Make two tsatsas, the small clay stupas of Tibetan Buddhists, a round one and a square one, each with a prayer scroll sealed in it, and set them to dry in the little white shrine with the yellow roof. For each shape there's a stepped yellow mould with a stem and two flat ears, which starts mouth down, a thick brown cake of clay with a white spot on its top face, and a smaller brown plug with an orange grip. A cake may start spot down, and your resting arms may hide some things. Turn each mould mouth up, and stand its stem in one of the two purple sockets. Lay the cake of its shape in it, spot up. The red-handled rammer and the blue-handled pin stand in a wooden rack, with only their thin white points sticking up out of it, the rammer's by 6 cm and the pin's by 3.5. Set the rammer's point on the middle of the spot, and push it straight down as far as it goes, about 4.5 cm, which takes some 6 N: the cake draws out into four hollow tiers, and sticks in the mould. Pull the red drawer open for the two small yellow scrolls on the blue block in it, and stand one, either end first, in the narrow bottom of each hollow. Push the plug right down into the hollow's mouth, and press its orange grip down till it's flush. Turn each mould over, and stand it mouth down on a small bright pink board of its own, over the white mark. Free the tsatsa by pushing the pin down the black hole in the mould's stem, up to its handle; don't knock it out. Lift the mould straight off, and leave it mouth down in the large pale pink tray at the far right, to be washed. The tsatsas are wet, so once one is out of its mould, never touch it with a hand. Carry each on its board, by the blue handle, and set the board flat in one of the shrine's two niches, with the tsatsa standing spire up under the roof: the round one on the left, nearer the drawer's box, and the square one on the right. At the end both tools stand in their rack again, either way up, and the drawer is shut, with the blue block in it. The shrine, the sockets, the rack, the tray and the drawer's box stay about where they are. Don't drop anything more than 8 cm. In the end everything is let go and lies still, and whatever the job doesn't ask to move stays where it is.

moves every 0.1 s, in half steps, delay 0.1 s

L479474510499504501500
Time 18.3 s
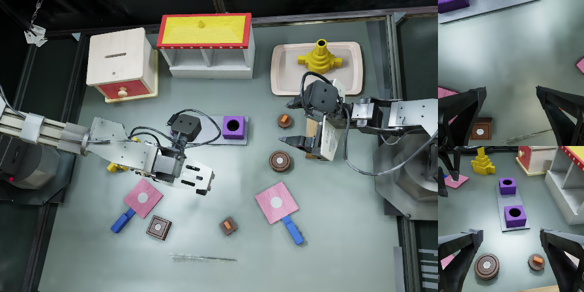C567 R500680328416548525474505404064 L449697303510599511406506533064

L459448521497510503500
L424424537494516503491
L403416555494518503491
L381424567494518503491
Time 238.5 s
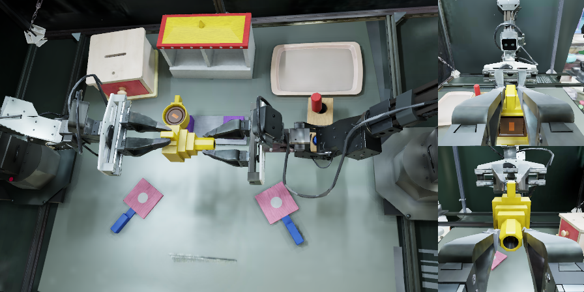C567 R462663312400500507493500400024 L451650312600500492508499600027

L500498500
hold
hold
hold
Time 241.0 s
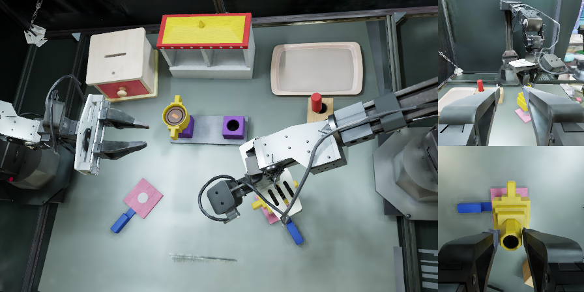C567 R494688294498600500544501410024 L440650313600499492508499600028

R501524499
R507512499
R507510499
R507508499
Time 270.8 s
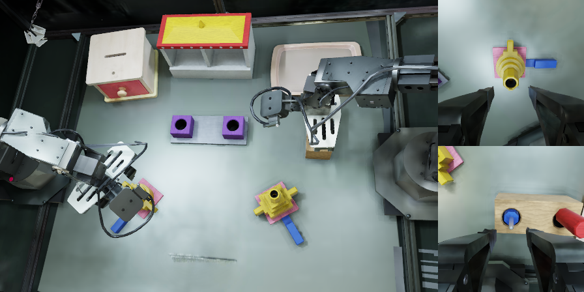C567 R521691324500600499492499400033 L413686298499600499565501576044

R499522501
R499516501
R499514501
R499514501
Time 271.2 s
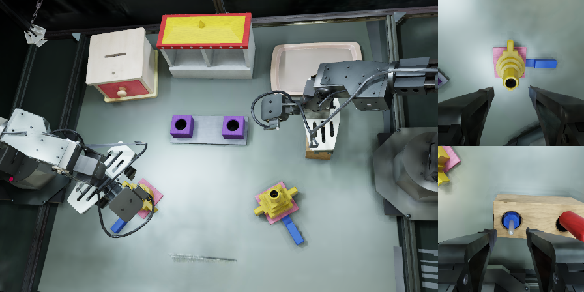C567 R521694324500600499492499400033 L413686298499600499565501576044

R499516501
R499510501
R499510501
R499512501
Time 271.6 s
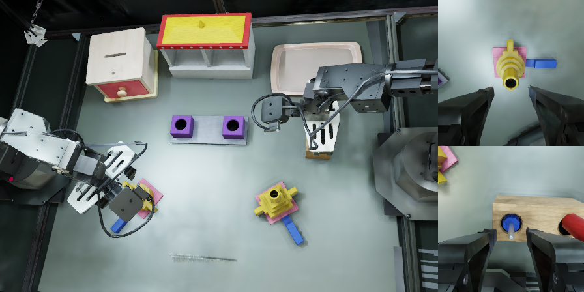C567 R521696324500600499492499400033 L413686298499600499565501576044

R499508501
hold
hold
hold
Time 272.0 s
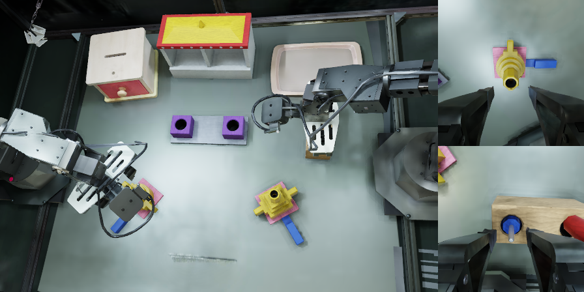C567 R521697324500600499492499400033 L413686298499600499565501576044

R499500501499500501468
R500502500499500501468
R499500501500502500481
R500500500500502500495
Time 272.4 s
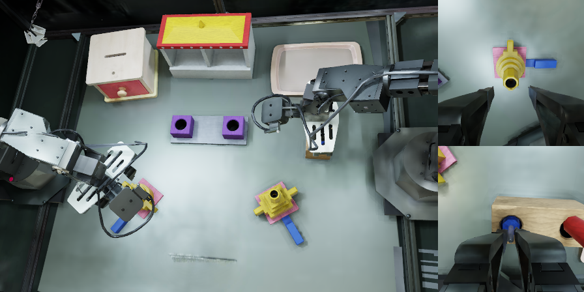C567 R520697325499600499493499400006 L413686298499600499565501576044

R500500500500500500495
R500500500500500500495
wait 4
R494492503500500503495 L503486503503516492500
R489484505501500504495 L504472507507530485500
R490480504 L506462509513548476500
R490478504 L506462509517558472500
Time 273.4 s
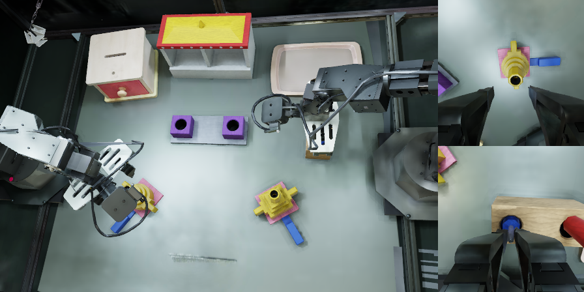C567 R521697324500600499492499400006 L415682300508600502576492565044

R489474505503500506495 L505468511522564474500
R490472504503500506495 L505472514527566476500
R490468504 L505478517530564479500
R487466504 L505482514533564482500
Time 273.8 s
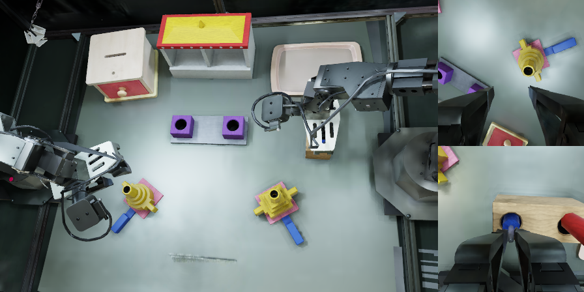C567 R521694325500600499493499400006 L417675302527596509592472528044

R489462505 L507486516537564484500
R490458504 L507486516538564485500
R491456503 L508490517540564487500
R493456501500500503495 L508492517541562488500
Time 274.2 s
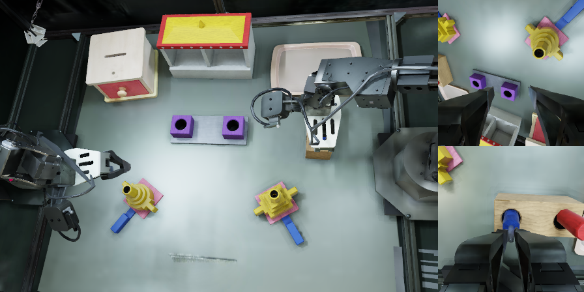C567 R521690325499600499493499400006 L419670305542589516590460482044

R496454501 L508496517544560491500
R497452500500500500495 L508496517545558492500
R497456500 L510498516550558494500
R494458500 L510500516551556495500
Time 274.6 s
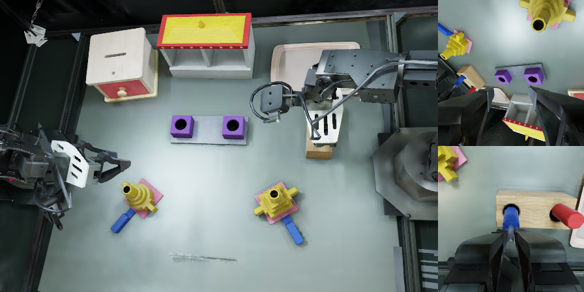C567 R522684324501600498492499400006 L421667308555581521573465441044

R482458501507500519495 L511502514552556497500
R473458501512500536495 L511502514554556498500
R458456496517498553495 L511504514555554500500
R451460489520494561495 L514504514557552501500
